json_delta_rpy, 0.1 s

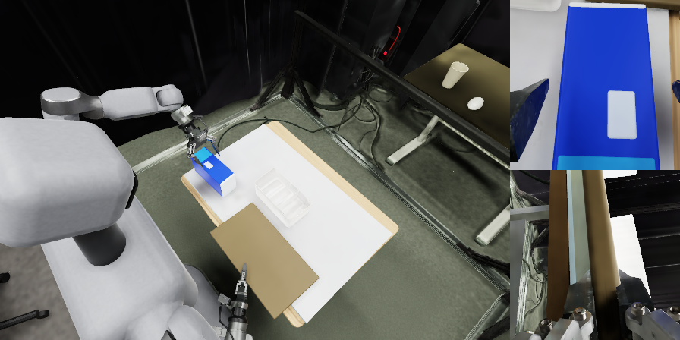R 257 -69 8, 73 69 0, 0 0 100, 16. L 400 325 140, 6 -70 -71, -100 -9 0, 88. Camera 100 -319 1100, 36 43 -83, 77 -64 0

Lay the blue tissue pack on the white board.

{"right": {"position": {"x": 1.0, "y": 0.1, "z": 9.9}, "rotation": {"roll": 0.1, "pitch": 2.8, "yaw": 0.0}, "grip": 0.00}, "left": {"position": {"x": 0.9, "y": -2.0, "z": -5.4}, "rotation": {"roll": 0.0, "pitch": -0.1, "yaw": -0.7}, "grip": 1.00}}
